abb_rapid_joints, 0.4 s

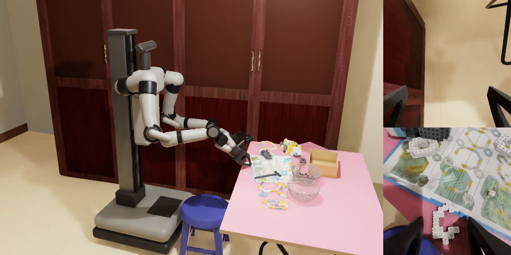R joints -14 22 -19 -100 4 49 -32, 621 -85 16, 51 49 -70, 69 -72 0, 49. L joints 21 16 4 -117 -3 45 -2, 518 279 -88, 73 14 -67, 1 -98 -20, 89. Torso joints 400. Base. Camera 938 -1772 820, -32 88 -34, 94 34 0
T_ROB_R: MoveAbsJ [-14.4,21.9,-19.3,-100.2,4.1,48.6,-32.5], vmax, fine, tool0;
T_ROB_R: g_MoveTo 48.7;
T_ROB_L: MoveAbsJ [21.2,15.7,3.5,-117.1,-2.6,45.2,-1.6], vmax, fine, tool0;
T_ROB_L: g_MoveTo 89.3;
Set_torso [400.0];
Set_base [0.0,0.0,0.0];

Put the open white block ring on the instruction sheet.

T_ROB_R: MoveAbsJ [-14.4,21.9,-19.3,-100.0,4.1,48.6,-32.4], vmax, fine, tool0;
T_ROB_R: g_MoveTo 20.0;
Set_base [-0.3,0.0,0.0];
